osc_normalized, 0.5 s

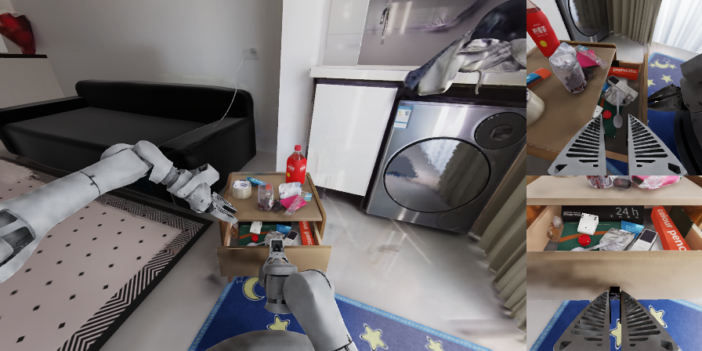R 524 -9 220, 66 0 -75, 1 -100 0, 16. L 612 137 387, 19 -64 -74, -97 -22 -6, 39. Base. Camera 37 24 879, 87 1 -50, 1 -100 0

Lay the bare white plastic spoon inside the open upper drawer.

[0.438, 0.009, -0.001, -0.003, -0.004, 0.001, 0.91, 0.000, -0.001, 0.002, 0.000, 0.000, 0.000, 0.34, 0.000, 0.000, 0.000]
